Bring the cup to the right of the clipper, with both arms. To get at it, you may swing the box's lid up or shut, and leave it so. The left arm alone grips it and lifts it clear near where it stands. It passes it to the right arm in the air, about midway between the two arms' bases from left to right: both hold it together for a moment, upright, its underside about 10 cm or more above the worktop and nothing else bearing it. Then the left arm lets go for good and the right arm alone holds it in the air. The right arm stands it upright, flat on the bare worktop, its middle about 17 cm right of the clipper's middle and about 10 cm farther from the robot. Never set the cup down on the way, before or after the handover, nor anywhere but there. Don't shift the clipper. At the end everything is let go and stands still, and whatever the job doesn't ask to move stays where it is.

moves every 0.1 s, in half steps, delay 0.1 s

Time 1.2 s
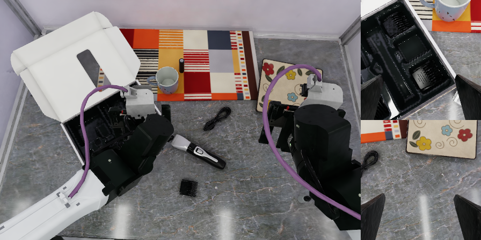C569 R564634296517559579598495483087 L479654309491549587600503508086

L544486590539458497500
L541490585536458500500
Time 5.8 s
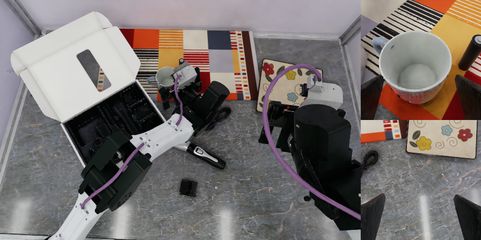C569 R564634296517559579598495483087 L493676347445516582583500556086

L489518512496504501500
L492514509496504501500
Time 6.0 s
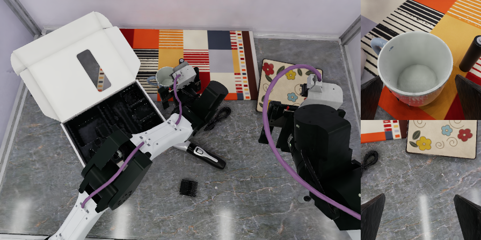C569 R564634296517559579598495483087 L493677348445516582583500556086

L492514506496504501500
L492514506496504501500
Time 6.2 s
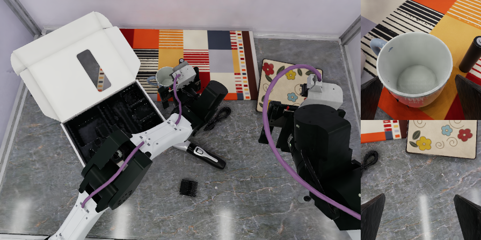C569 R564634296517559579598495483087 L493677348445516582583500556086

L492516506496504501500
L492512506
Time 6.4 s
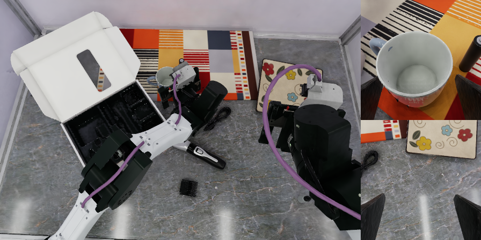C569 R564634296517559579598495483087 L492678348446516582583500555086

L494506505
L498502504
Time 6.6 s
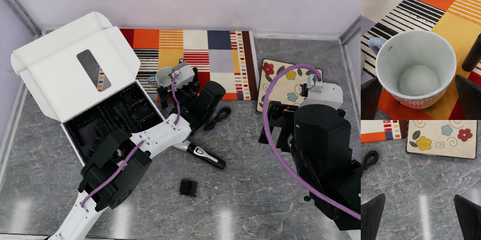C569 R564634296517559579598495483087 L492679348446517582584501555086

hold
hold
